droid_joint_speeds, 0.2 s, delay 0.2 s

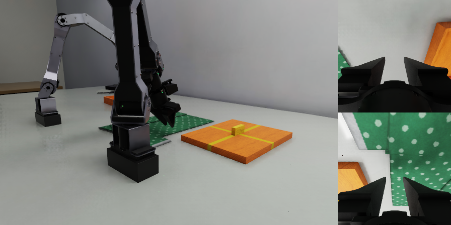R joints 35 84 31 -16 15 36, 245 -175 41, 43 -2 -90, 6 100 0, 33. L joints -23 106 74 -43 -14 -13, 379 173 95, 32 11 -94, 13 98 16, 36. Camera -298 -708 260, 70 68 -23, 70 -72 0

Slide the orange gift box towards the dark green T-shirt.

[0.00, 0.00, 0.02, -0.02, 0.00, 0.00, 0.61, 0.71, 0.51, 0.69, -0.20, 0.45, 0.62, 0.59]
